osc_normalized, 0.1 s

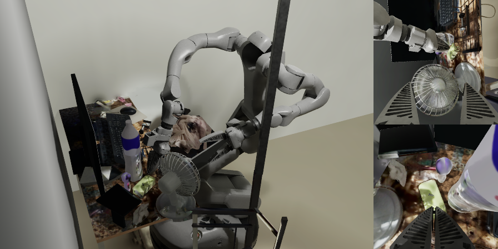R 603 134 74, 41 14 -90, 32 -95 0, 4. L 369 258 229, 94 -1 -34, -34 5 -94, 119. Camera 881 1421 1241, -28 -78 -56, -94 34 0

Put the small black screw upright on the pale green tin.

[0.019, 0.008, -0.022, 0.000, 0.000, 0.000, 1.00, 0.000, 0.000, 0.000, 0.000, 0.000, 0.000, -0.98]
